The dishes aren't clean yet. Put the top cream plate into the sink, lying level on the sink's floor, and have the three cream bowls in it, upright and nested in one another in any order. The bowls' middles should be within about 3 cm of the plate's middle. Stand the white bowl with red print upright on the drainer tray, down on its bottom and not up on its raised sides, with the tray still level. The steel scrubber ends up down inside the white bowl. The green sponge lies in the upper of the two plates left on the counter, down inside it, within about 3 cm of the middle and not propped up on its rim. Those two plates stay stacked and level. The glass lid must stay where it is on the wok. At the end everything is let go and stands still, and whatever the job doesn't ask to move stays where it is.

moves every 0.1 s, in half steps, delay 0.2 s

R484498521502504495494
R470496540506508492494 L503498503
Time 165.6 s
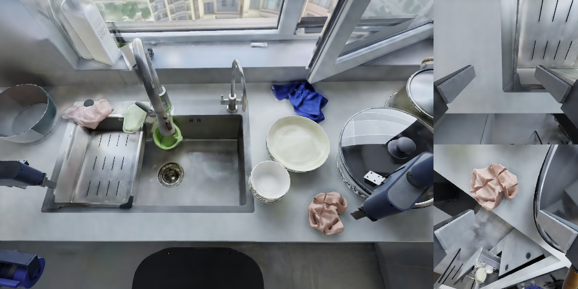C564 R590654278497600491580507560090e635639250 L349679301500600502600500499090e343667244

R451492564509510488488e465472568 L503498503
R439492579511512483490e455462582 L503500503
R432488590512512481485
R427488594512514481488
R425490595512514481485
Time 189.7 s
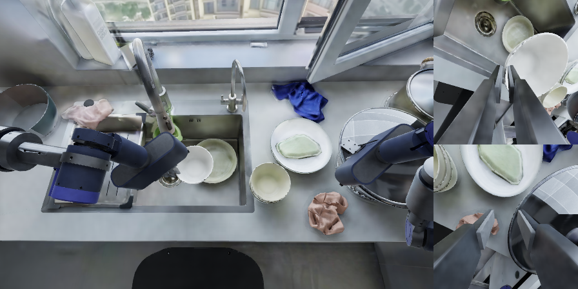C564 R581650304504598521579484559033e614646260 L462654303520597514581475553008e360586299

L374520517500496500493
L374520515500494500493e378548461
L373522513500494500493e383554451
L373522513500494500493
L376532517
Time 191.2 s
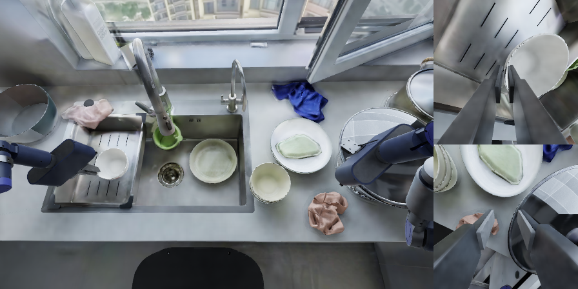C564 R581650304504598521579484559033e614646260 L389686315518597515577476559008e296614267

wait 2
L502520499497500499493
L503540501
L500538500
L499530498
L499524498e504526488
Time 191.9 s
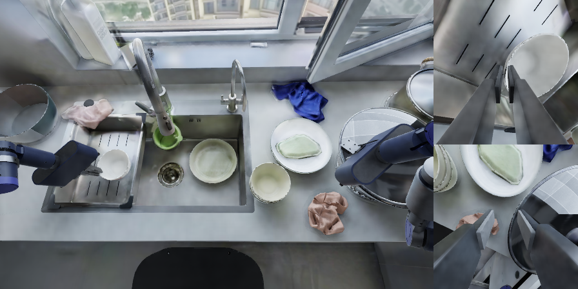C564 R581650304504598521579484559033e614646260 L390689316520597515577475559008e296615266

L500522500e506530487
L499514498500498500523
L499504498500500500523
L500500500500500500511
hold
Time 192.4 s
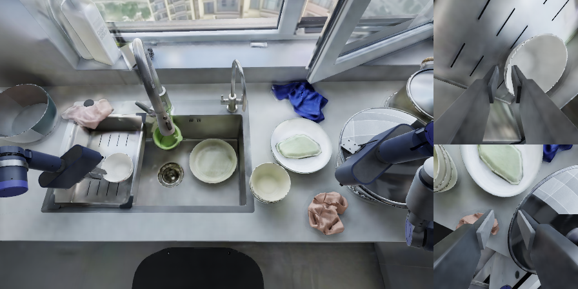C564 R581650304504598521579484559033e614646260 L390696315519597515577476559024e297620264

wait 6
L497472499
L494444496
L496428518510508503504
L495422540519516506500e503494509
L501430568533524509511e509504507
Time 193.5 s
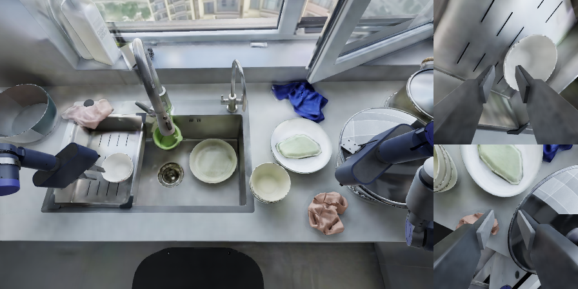C564 R581650304504598521579484559033e614646260 L389689315519597515578476558031e296619265

L507444585542532510509
L507446591543534512511
L506444594543532512508
L511446596543532512510e503512497
L513450597543532512508e504520494
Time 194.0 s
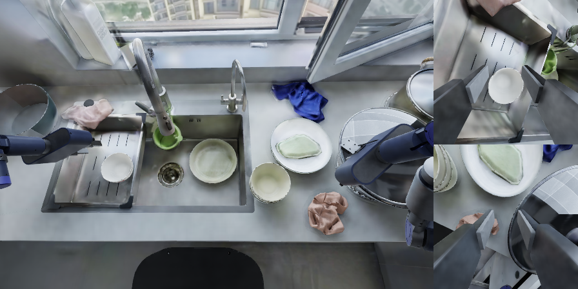C564 R581650304504598521579484559033e614646260 L390672335517589542592470526050e298617267

L522458598542532510511
L526458603543534512508
L536464608543534512509
L545468614542532510507e529526511
L555478612538528510508e545532518
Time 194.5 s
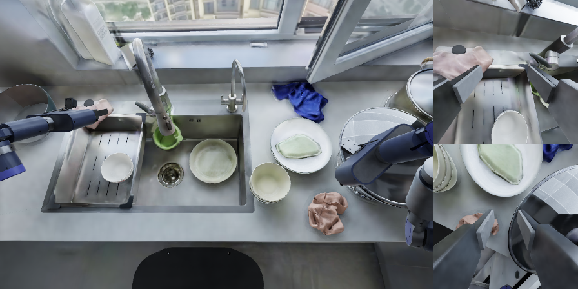C564 R581650304504598521579484559033e614646260 L395659362525569567597479485070e299618268

L562488607533526509506
L569490605533526509506
L570490607532526508505
L564494596529524509505
L558492585526520508500e566512530
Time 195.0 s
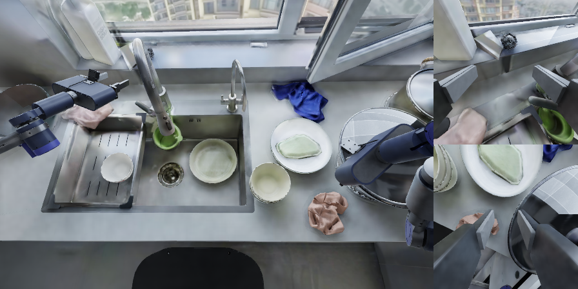C564 R581650304504598521579484559033e614646260 L408655389538549579591497458083e309622273

L546492562519514506500e554512521
L533496544513510502500
L516496522507506502500
L506500504
hold
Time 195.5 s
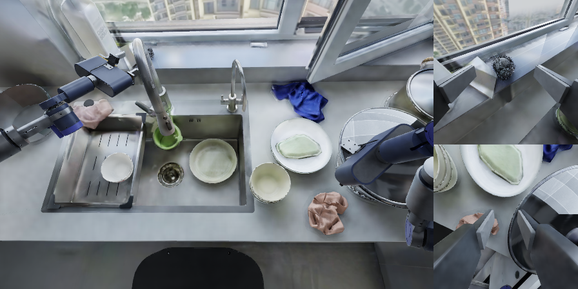C564 R581650304504598521579484559033e614646260 L421654409548535580582512445087e324624280

hold
hold
L513504519501494497500
L526508537505488496500
L533512539505488496500
L532516537504488499500
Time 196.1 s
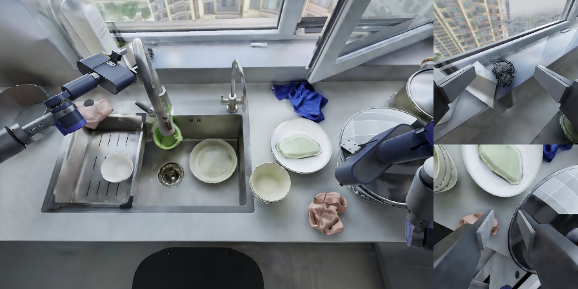C564 R581650304504598521579484559033e614646260 L423653413547533582584513447087e328626282

L527512533502494499500
L521510524
L515508524
L517510524
L511510513500498500495
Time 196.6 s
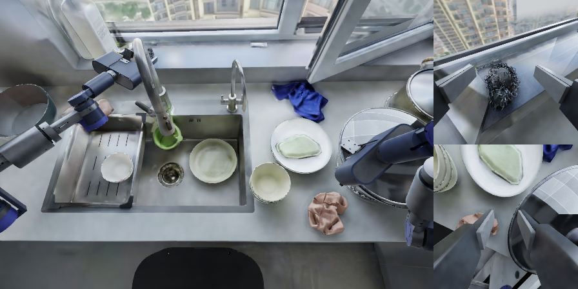C564 R581650304504598521579484559033e614646260 L429657422541531585587514453087e344631283

L505510502500498500495
L502510499500500500492
L500510500500500500492
L500506500500500500492
L500502500499500498492
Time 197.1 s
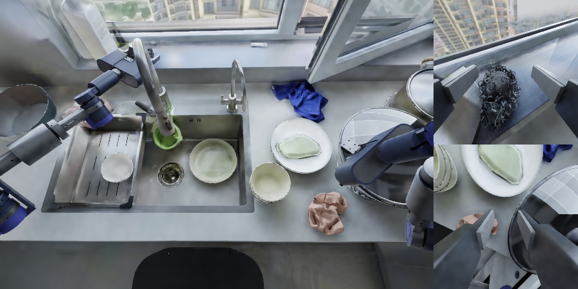C564 R581650304504598521579484559033e614646260 L431659424541531586587514453078e349631284

L500500500499500498492
L500500500500500500492
L502500499500500500492
L500500500500500500492
L500502500500500500492
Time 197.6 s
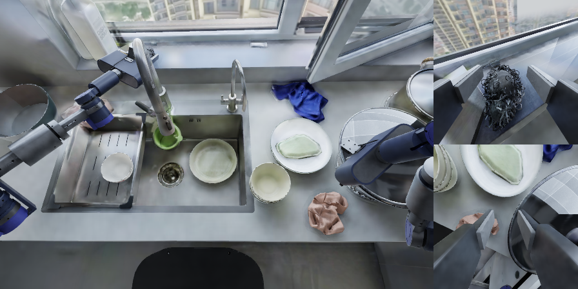C564 R581650304504598521579484559033e614646260 L431659424541531586587514453064e349632283

L500500500500500500492
L500500500500500500492
L500500500500500500492
L500500500500500500492
L500500500500500500492
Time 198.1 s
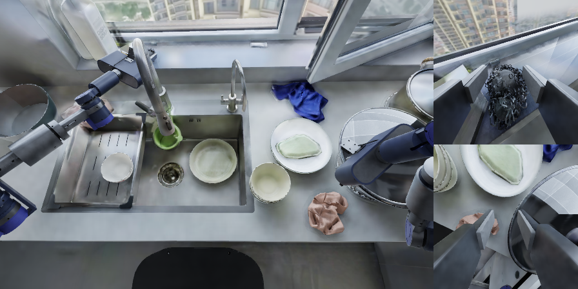C564 R581650304504598521579484559033e614646260 L431660424541531586587514453051e349632283

L500500500500500500492
L500500500500500500492
L500500500500500500495
L500500500500500500506
L498486494
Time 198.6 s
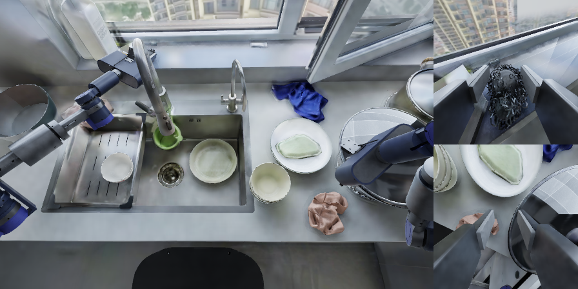C564 R581650304504598521579484559033e614646260 L431660424541531586587514453045e349632283

L493470487
L484470480
L480474473
L475480466
L471486460
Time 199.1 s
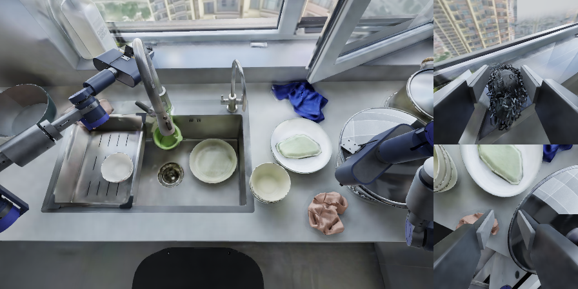C564 R581650304504598521579484559033e614646260 L430655422542530586587513453045e345631283

L471490461
L475492466
L485496482
L494500496
Le505508496
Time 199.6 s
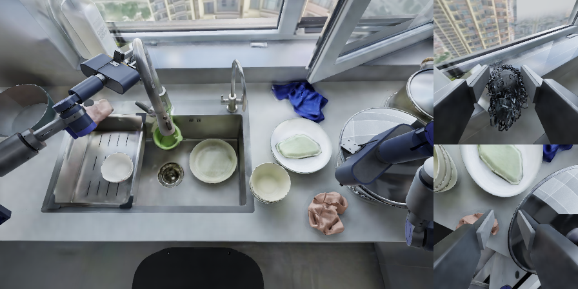C564 R581650304504598521579484559033e614646260 L424651412542531586587513453045e333632279

hold
hold
hold
hold
hold
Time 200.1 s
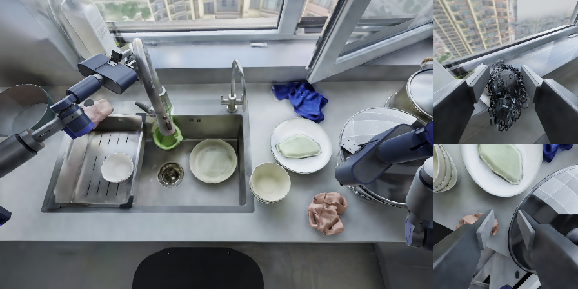C564 R581650304504598521579484559033e614646260 L423650412541531586587513453045e331633278

L486500478495502504500
L469502454490504508500
L447504428484506510500
L439504407481508513500
L438510397476508517500
L442516391473510518500
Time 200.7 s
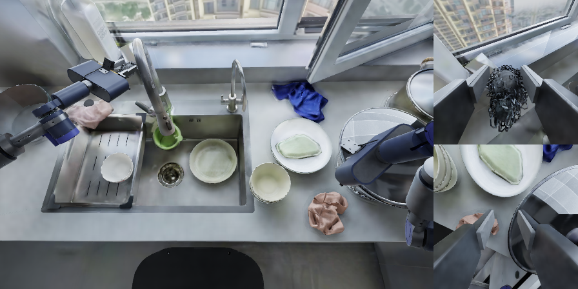C564 R581650304504598521579484559033e614646260 L417651399543541581585514448045e319627276

L449522387469512522500e438452480
L455526386466512523500e457462486
L469532384464512524500
L477534383463514526500
L484540383461516527500
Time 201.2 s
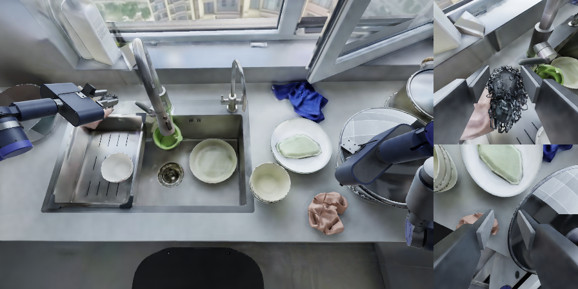C564 R581650304504598521579484559033e614646260 L405657372540566563577513437045e302615272

L488542383458516526500
L491544384460514525500e531508521
L491544386463514526500e536520519
L492552401474512518500
L494552419484508510500
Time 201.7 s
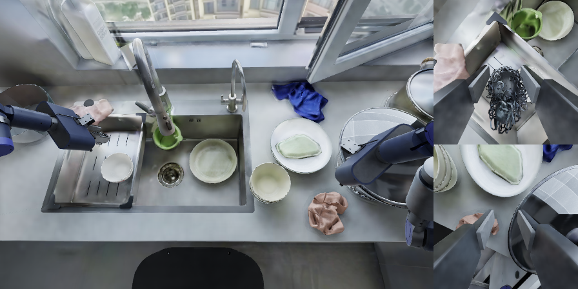C564 R581650304504598521579484559033e614646260 L399669338524593526564504424045e303609276

L492546441491502505500
L494536460
L495520480e494524483
L498506494e499518492
hold
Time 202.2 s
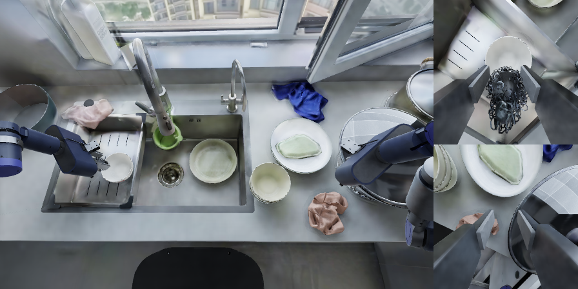C564 R581650304504598521579484559033e614646260 L398680321519597514561500421045e304614274

hold
hold
L510524503
L519548506
L520558503
L518558504502502499500
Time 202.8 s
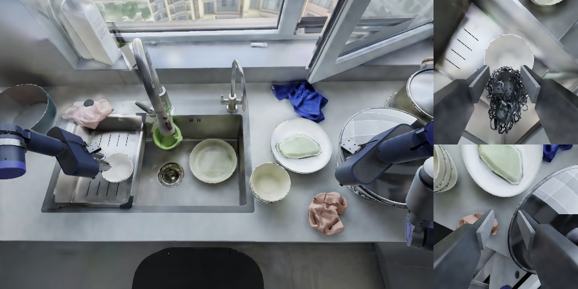C564 R581650304504598521579484559033e614646260 L398683322519597515561500421045e305617273

L515552505e516538490
L510546505e516536490
L510542503
L508540504
L505522502500500500515
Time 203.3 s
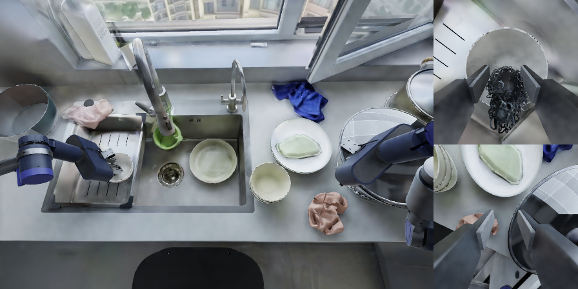C564 R581650304504598521579484559033e614646260 L402696323519597515560501420045e309624272

L502506499500500500515
L500500500500500500505
hold
hold
hold
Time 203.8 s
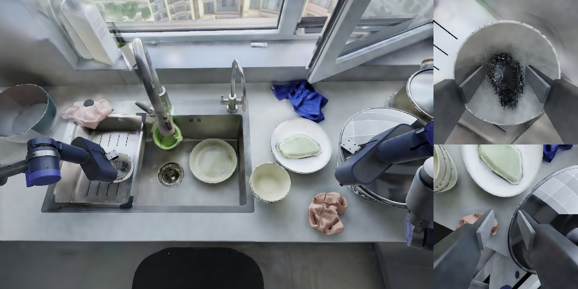C564 R581650304504598521579484559033e614646260 L403701323519597515560501420060e310626272

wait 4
R474506499494508506500 L494476496
R448512497487514511500 L491452493
R420518497479520518500 L482436496
R401522495473526525500e430508523 L474426499
R401522495473524525505e441508515 L460416506e475480494
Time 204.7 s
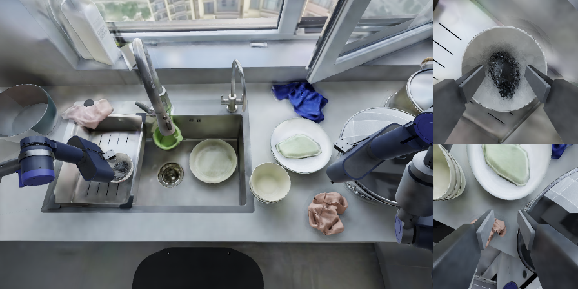C564 R576652304501599516583490555033e609647262 L402697322519597515560501420060e309625272

R411522496476522521505 L448412514e471480491
R430518495482518515500 L448422516
R448514497487512511500 L453430517
R474508499494506506500e503500501 L464446513
R493502498e524494502 L472458510
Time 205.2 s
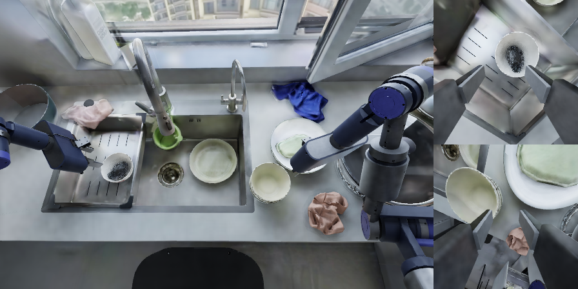C564 R552657303483598495592518534038e592650265 L391675324519597515560500420060e302618271

L485478505e497502497
L496494501e504510499
hold
hold
hold
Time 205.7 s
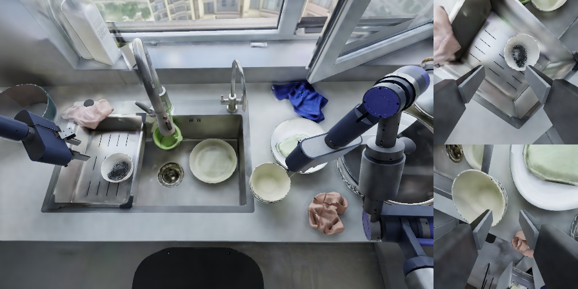C564 R550658302481598493592520532038e593650265 L386667326519597516560501420060e299615270

R494518506
R489538510499498503500
R489544504
R491544499e522512479
R492542496e525512480
R494542496
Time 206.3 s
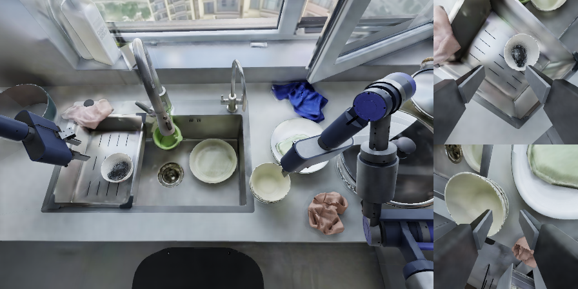C564 R548664304479598493592522533038e593652262 L386667326519597515560501420060e300615270

R492542496499500498495
R492540496499500498495
R497522497500500500465
R499506498500500500466
R500500500500500500484
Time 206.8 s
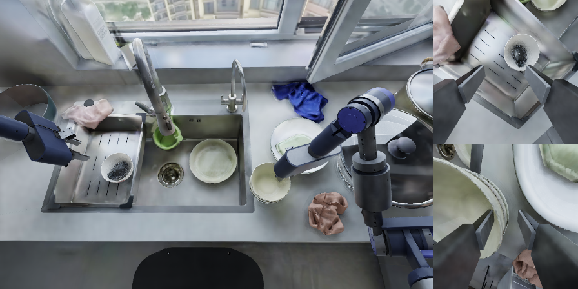C564 R546675303480598493592521532025e597656257 L386667326519597515560501420060e300615270

R500500500500500500484
R500500500500500500484
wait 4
R498476501
R494452502500504500490
R467452510500522500490
R443464514500538500490
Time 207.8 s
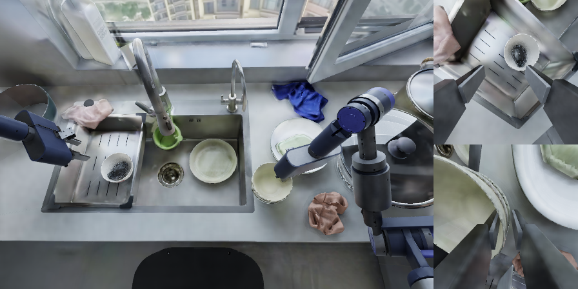C564 R546673303481598492593521531016e596656258 L386667326519597515560501420060e300615270

R426478518503546501490
R418490519503550501490e436500510
R416494520500552500490e434500506
R418494519500552500490
R420498520500554500490
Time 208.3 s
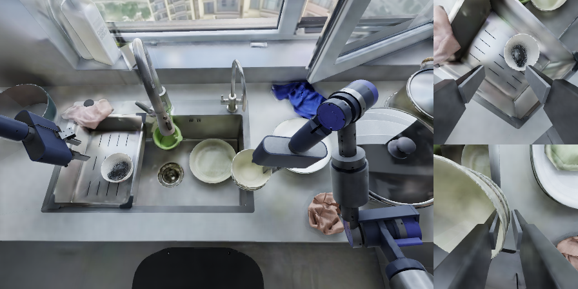C564 R530667307480598501598520492016e581655262 L386667326519597515560501420060e300615270

R423504523500554500490
R429510527502552499490
R432516531502552499490
R438522535500552500490
R441528536500552500490
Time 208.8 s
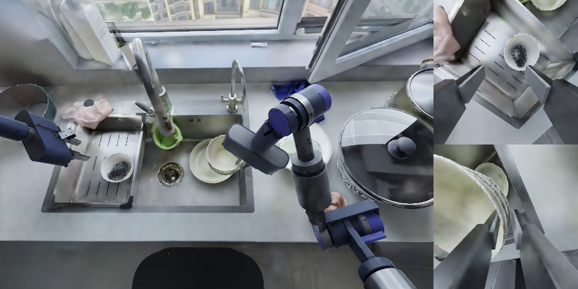C564 R512668313483598510584519449016e563654261 L386667326519597515560501420060e300615270

R445542537500552500490
R448556538500550500490
R464570530500534500490
R476580521500520500490
R490586512500510500490
